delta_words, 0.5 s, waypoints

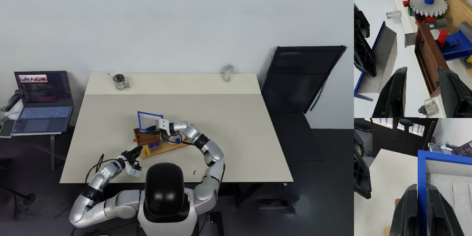R -119 828 501, -97 24 0, -6 -24 97, 7. L -150 883 431, 59 36 72, -34 92 -17, 30. Camera 1068, 2 82 57, 100 -2 0

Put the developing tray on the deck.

R left 21 down 27 near 10 ccw 5 tipright 4 close 7 L away 1 tipaway 0 open 1
